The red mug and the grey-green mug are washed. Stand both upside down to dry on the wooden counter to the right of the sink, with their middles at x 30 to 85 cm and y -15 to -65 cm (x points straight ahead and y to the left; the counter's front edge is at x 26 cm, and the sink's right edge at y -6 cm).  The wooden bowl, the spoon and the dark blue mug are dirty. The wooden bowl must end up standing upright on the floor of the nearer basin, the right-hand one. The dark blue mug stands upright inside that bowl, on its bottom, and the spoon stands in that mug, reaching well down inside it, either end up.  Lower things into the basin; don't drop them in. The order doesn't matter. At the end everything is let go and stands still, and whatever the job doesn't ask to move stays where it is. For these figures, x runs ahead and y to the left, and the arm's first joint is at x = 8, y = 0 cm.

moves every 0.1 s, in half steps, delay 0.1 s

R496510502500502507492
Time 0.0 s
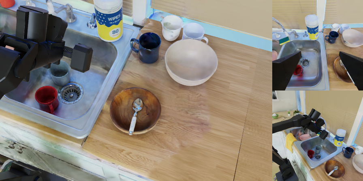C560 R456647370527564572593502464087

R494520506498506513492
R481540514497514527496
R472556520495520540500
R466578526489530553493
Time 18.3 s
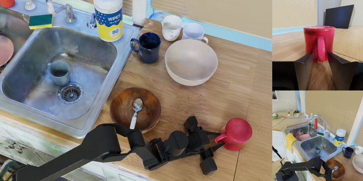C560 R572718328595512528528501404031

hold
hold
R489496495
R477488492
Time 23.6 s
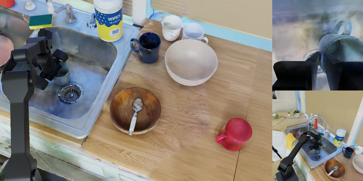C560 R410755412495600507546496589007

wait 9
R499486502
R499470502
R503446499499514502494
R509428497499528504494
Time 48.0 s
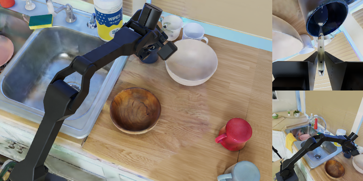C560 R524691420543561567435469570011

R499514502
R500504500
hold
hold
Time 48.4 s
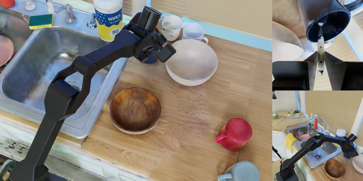C560 R523694420542561567436469570011

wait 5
R500502500500500500526
R500500500502500501526
R500498500502500501523
hold
hold
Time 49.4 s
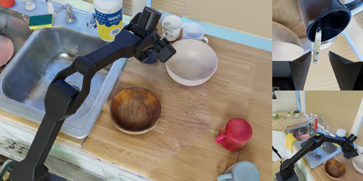C560 R523694420543561567436468570036

hold
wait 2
R494494491
R489488483
R477474461499504504500
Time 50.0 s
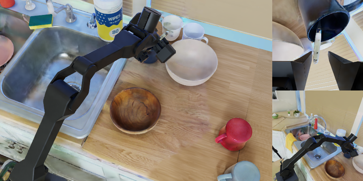C560 R522693419542561567436468570035

R466462446501508510500
R453472433502526530500
R447492424504542548500
R443512422506552557506
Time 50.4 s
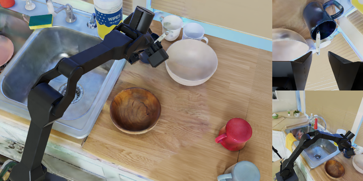C560 R515686408542566562450460576035

R442520424506556557506
R444526428505562554500
R447528427504566553500
R447528427503568547500
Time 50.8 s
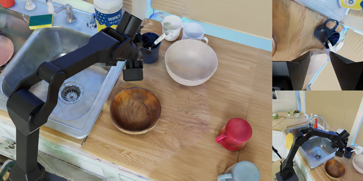C560 R504690393538579548502448585042

R447528427501570546500
R447526427500572540505
R447524424500574536505
R443520422499576531500
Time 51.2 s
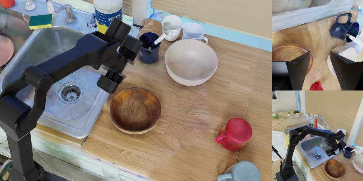C560 R493694379533590530556456570045

R439518422499574528500
R440516420499572521500
R439520417498572518500
R453526433497564512500
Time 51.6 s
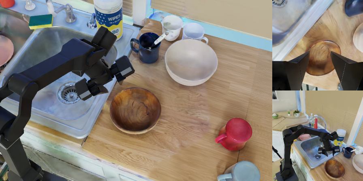C560 R481697363529595512590469531046

R463530447496554507500
R485526469496536502500
R495524485499522502500
R502512497499510502500
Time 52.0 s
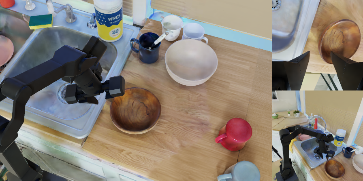C560 R475702354528596499596472501046

R501504498
hold
hold
hold
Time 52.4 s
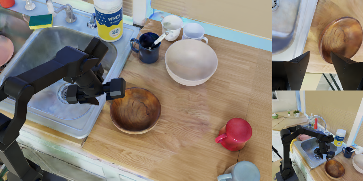C560 R475703353527596498596473498046

R504514501500500500487
R511526502500500500487
R519554500500500500495
R525572502
R522562503
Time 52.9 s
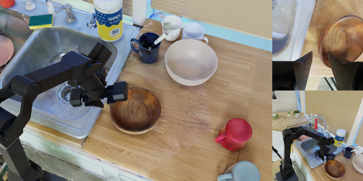C560 R478710353528596498596472498029

R515542503500500500505
R506520502500500500469
R501510498500500500471
R502500501500500500485
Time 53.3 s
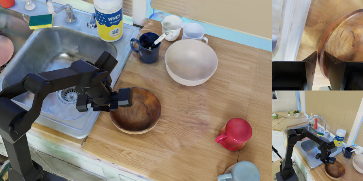C560 R480717353527596498596473498012

R500500500500500500492
R500500500500500500492
R500500500500498500492
hold
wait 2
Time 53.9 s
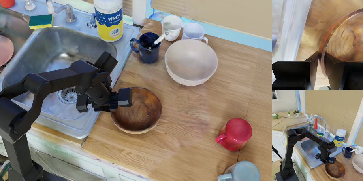C560 R480717353527596498596473498009

hold
R500486500
R499472502
R492454512501496498492
R484446521502494497492
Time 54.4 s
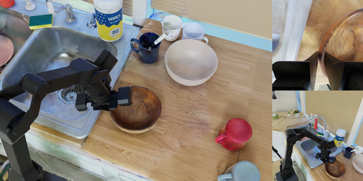C560 R480714354527596498596473499009

R449454545504482498492
R425466568507472497492
R402476584509464497492
R393482587509462497492
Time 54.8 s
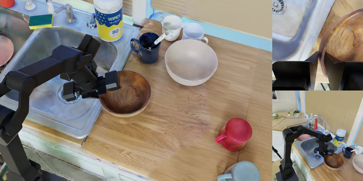C560 R468707364528596505595471512009

R387488589509464497492
R386494590508466498492
R390514591507470500492
R392530592504472501492
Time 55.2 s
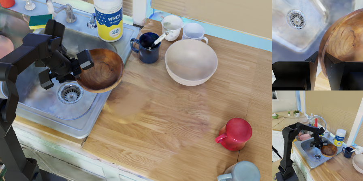C560 R446706381527595517589469534009

R408566586497480501492
R426594580496486499492
R455622566493494500492
R472632558491498499492
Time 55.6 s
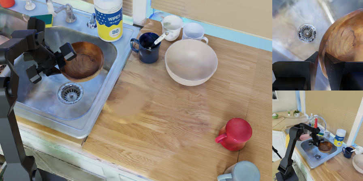C560 R429721397524595519584470546009

R487636549491502499492
R492636545494502498492
R498620532
R502600523498502499492
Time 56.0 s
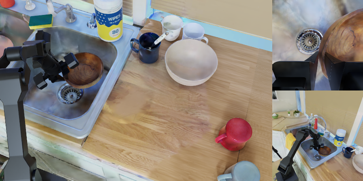C560 R426749405524596513584473547009

R503574514
R500558507
R501534503
R501520503
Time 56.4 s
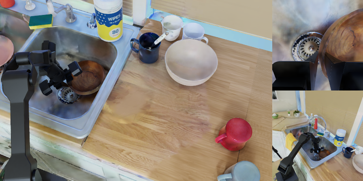C560 R426764407525596512584473547009

R502506504
hold
hold
hold
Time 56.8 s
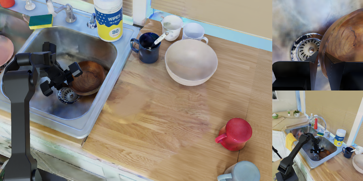C560 R426765407525596513584472547009

R503500499500500500524
R501502498500500500524
R501502498500500500521
hold
hold
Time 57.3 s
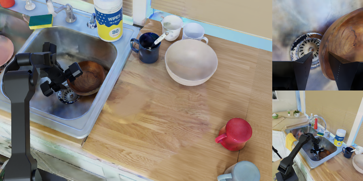C560 R427765407525596513584472547032

hold
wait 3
R495488497
R492476495
R490452493502502501500
